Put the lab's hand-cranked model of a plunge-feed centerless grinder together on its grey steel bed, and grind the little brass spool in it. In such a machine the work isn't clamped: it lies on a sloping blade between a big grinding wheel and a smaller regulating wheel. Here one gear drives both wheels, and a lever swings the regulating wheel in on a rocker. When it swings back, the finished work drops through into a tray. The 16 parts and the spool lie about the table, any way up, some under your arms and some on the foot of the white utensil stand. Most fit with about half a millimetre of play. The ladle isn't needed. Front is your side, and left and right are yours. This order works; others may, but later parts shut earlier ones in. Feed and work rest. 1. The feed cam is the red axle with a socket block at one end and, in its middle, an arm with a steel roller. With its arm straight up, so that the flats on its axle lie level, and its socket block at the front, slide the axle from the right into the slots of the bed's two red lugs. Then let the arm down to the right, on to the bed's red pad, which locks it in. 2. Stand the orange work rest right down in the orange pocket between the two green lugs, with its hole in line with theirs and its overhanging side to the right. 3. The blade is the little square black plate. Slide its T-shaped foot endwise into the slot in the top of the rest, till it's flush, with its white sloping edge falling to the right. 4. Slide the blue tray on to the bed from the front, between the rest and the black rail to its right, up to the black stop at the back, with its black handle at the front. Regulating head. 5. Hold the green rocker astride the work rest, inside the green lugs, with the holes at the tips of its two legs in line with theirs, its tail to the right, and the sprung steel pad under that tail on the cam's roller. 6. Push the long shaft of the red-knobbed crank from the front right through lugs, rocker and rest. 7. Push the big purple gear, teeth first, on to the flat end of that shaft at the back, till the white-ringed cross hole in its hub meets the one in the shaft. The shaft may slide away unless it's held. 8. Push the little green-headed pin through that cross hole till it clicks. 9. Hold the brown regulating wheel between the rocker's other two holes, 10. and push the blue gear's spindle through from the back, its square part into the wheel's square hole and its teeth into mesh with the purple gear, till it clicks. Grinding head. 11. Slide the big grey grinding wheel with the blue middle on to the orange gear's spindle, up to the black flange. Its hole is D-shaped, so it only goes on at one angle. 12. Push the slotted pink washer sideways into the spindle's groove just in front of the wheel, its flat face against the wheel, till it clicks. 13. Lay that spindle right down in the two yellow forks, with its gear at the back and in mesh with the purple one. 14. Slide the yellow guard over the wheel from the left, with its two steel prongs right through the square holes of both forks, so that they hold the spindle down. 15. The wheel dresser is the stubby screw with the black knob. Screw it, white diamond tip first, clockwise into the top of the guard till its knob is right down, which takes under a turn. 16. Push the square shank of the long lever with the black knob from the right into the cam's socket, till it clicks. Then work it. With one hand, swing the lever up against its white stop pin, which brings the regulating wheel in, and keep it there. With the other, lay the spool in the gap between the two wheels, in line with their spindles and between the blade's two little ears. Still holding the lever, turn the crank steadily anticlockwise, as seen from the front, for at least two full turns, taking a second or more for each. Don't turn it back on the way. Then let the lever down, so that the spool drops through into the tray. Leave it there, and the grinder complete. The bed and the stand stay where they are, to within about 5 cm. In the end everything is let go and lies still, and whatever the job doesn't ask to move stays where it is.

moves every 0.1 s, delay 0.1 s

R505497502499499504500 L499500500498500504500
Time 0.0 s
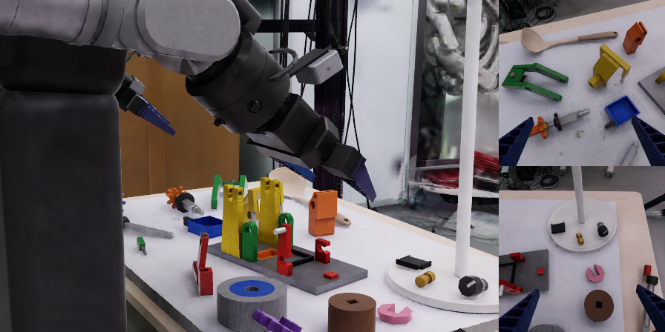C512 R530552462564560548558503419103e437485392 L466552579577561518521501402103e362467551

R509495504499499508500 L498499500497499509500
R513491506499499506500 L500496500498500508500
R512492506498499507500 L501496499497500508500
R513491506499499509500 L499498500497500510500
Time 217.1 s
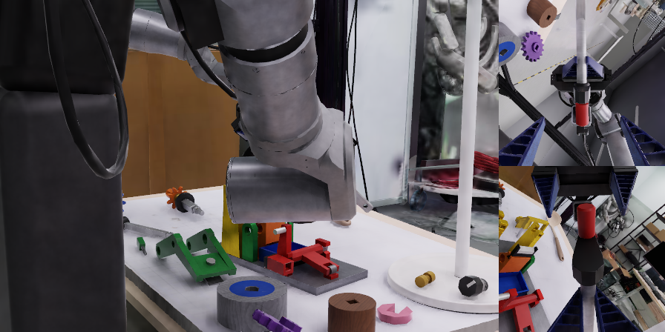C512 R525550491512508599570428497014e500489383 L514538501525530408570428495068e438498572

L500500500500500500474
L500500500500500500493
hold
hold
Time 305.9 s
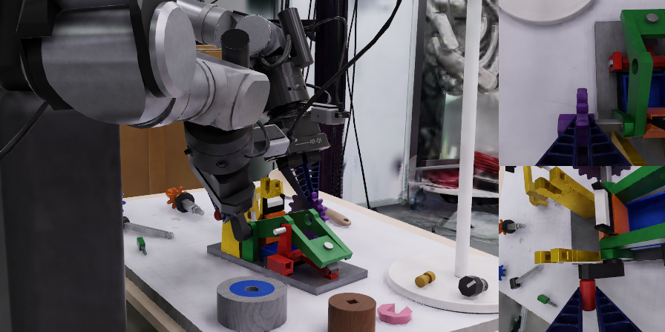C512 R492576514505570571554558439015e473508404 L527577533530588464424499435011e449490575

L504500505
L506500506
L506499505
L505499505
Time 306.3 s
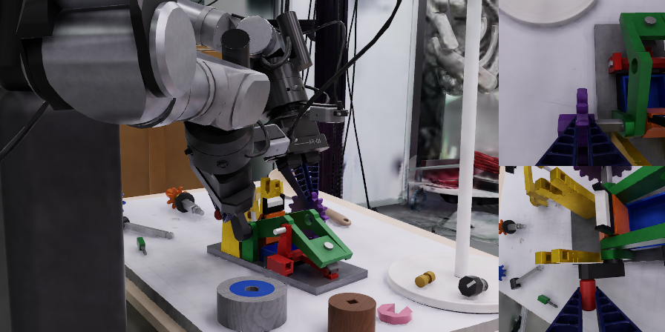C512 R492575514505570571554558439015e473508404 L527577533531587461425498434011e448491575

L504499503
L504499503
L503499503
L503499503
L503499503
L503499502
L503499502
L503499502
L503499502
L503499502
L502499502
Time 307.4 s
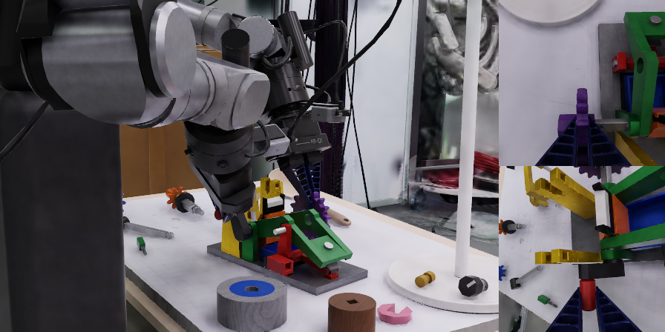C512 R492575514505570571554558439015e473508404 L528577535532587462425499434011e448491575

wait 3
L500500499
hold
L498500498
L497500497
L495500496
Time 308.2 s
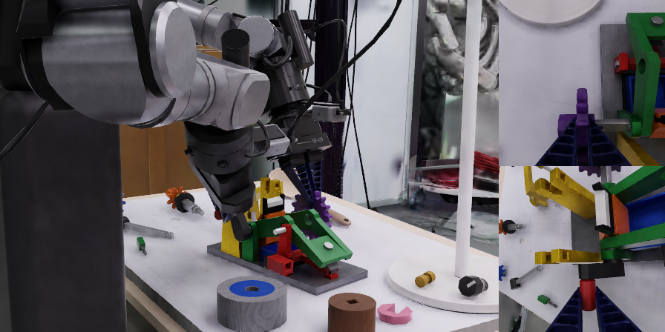C512 R492575514505570571554558439015e473508404 L529577534532587462425499434011e448491575

L494501496
L494501496
L495501496
L495502496
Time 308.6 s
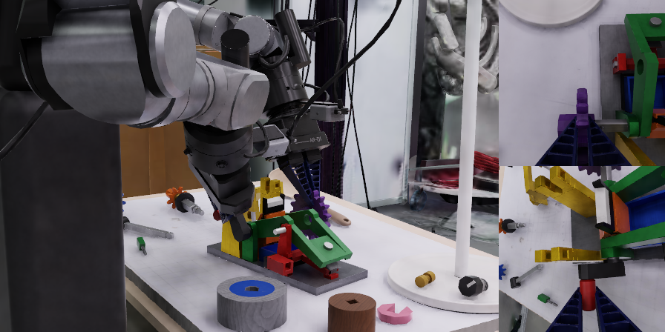C512 R491576514505571571553558439015e473508404 L528577534533587463425500434011e448491576

L495502496
L495502496
L495502497
L495502497
L496501497
L496501497
L496501497
L496501497
L496501497
L496501497
L496501497
L496501497
L498502498502501502490
L499502499504501504490
L501502500506501505490
L504501502505500503490
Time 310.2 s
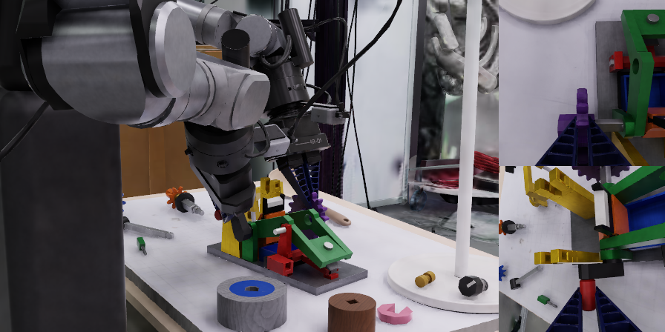C512 R492575514505570571553558439015e473508404 L527577533529589465425499434011e449490575

L504500503
L504500504
L503500502
hold
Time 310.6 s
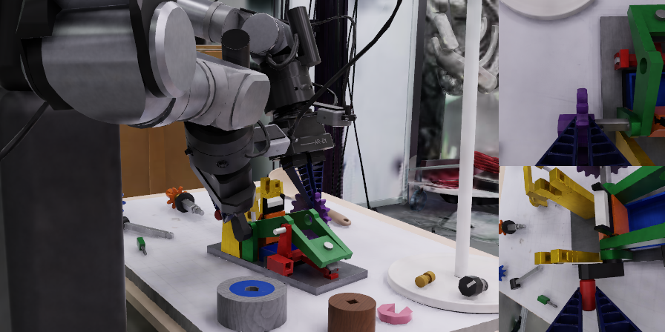C512 R492575514505570571553558439015e473508404 L528578534527591468425500434011e452490574

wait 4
L500500500
hold
L498500498
L497500497
L495501497
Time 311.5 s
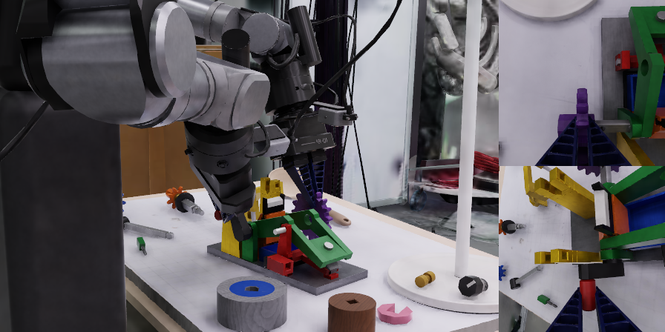C512 R492576514505570571554558439015e473508404 L529577534528591469425500434011e452490574

L494501497
L494501497
L496501497
L496501497
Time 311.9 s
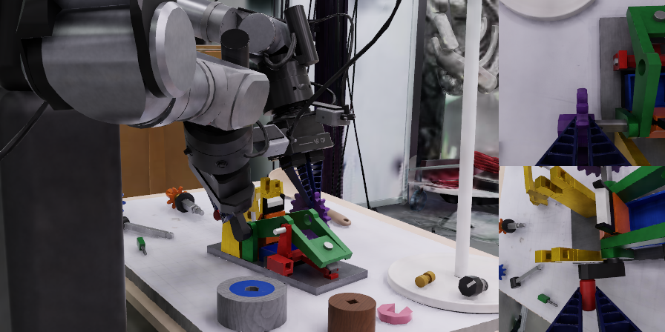C512 R491576514505570571554558439015e473508404 L528577534528591469425501434011e451490574

L496501497
L496501497
L496501497
L496501498
L496501498
L496501497
L497501497
L497501498
L497501498
L497501498
L497501498
L497501499495500498490
L498500500492500495490
L499500502490499494490
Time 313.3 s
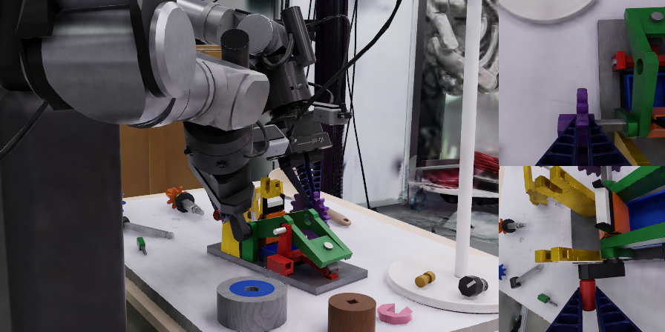C512 R492576514505570571553558439015e473508404 L528577533530589465424500435011e449490575

L501499504491499493490
L503499505495498496490
L505500506
L505500506
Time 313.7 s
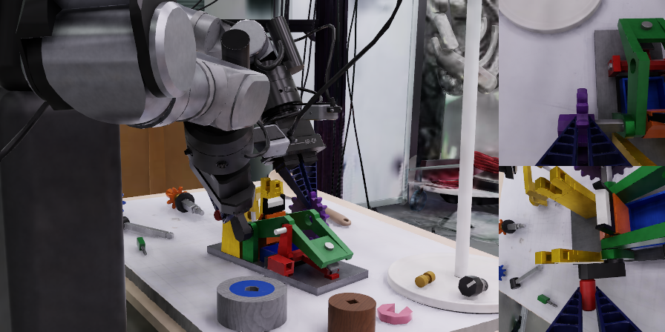C512 R492576514505570571553558439015e473508404 L527577533536583456425498434011e444492576

L505500506
L504499506
L504499506
L504499505
L504499505
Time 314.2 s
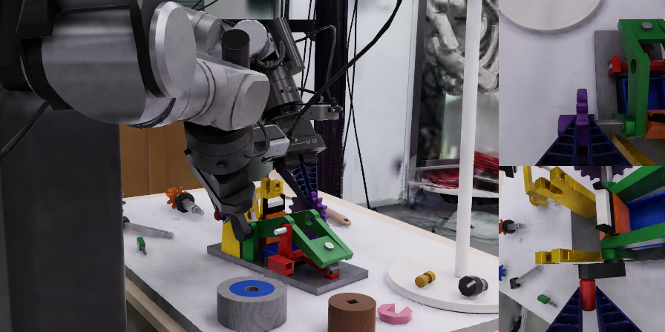C512 R492576514505570571553558439015e473508404 L527577533536583456425497434011e444492576

L504499505
L504499505
L504499505
L504499505
L504499505
L504499505
L504499505
L504499505
L504499505
L504499505
L503499505
L503499504
L502499503
L500499502
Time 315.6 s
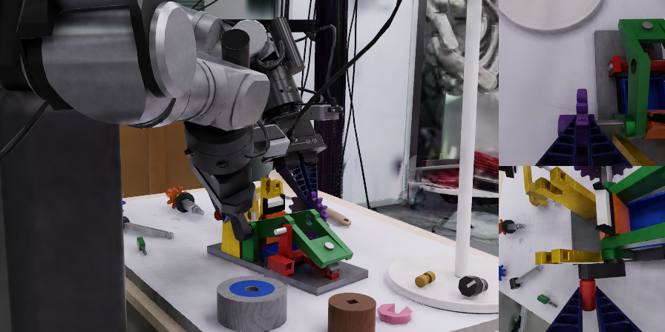C512 R492576514505570571554558439015e473508404 L527577533536583457425498434011e444492576

L499499501
L498500500
L497500499
L498500499
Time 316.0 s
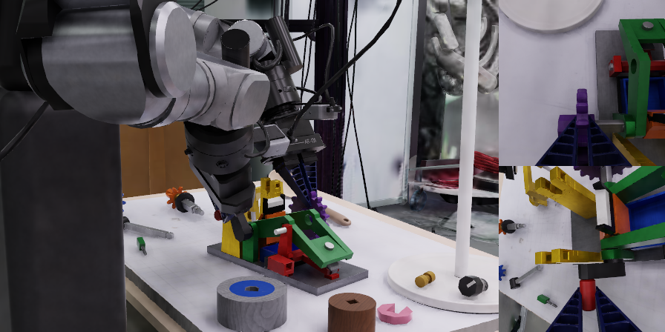C512 R492576514505570571554558439015e473508404 L527577533537583457425499434011e443492576

L498500500
L498500500
L498500500
L498500500
L498500500
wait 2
L498500499
L498500499499500499490
L497500498498500498490
L496500497497500498490
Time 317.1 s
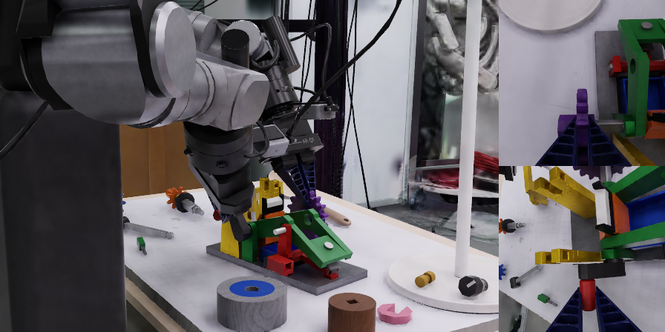C512 R491576514505571571554558439015e473508404 L527577533538582457425500434011e442492577

L495500495497500498490
R502499500 L494500494
R502499500 L493500493
R503499501 L493500491
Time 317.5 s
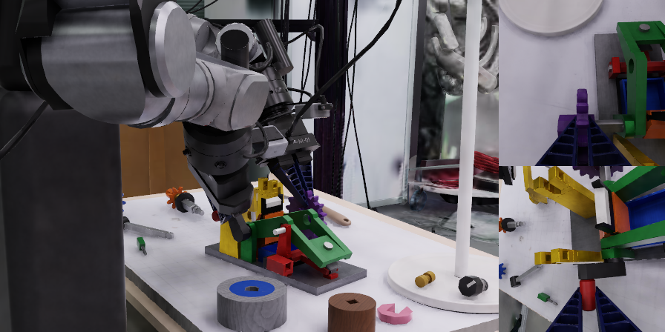C512 R491576513504571571553558439015e473508403 L526577533541580456425501433011e439493577

R504499501 L493500490
R504499501 L494500491
R504499501 L494500491
R504499501 L494500491
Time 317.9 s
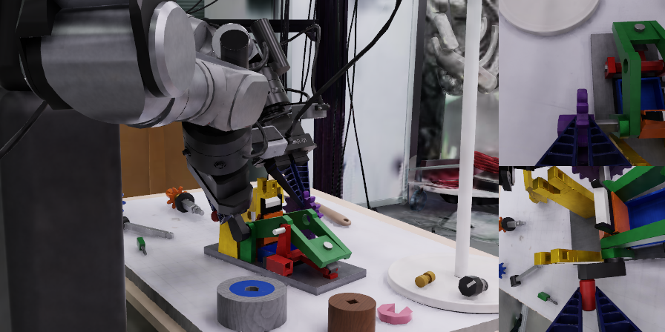C512 R490576513504571571553558439015e472508403 L524577532541580456426501433011e438493577

R504499501 L494500491
R504499501 L493500491
R504499501 L494500491
R504499501 L493500489
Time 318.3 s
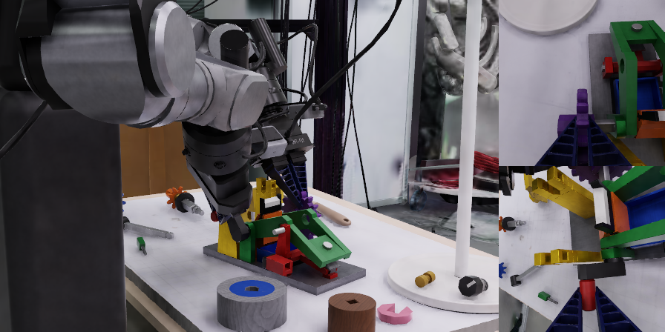C512 R490576513504571571553558439015e472508403 L523577532541580456426502433011e437493578

R505499501 L493500488
R505498501 L492500487
R505498501 L491501486
R506498502 L491501486497501501490
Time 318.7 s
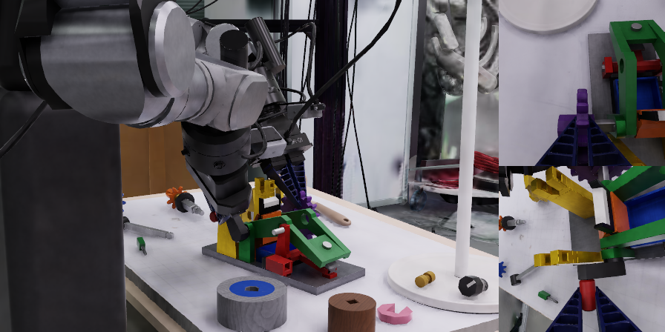C512 R490576513503571570553558439015e472508403 L523576532542580457426502433011e436493578

R506498502 L491501486497501501490
R506498502 L492501486497501502490
R506498502 L492502486498502502490
R507498502 L492502486498502502490
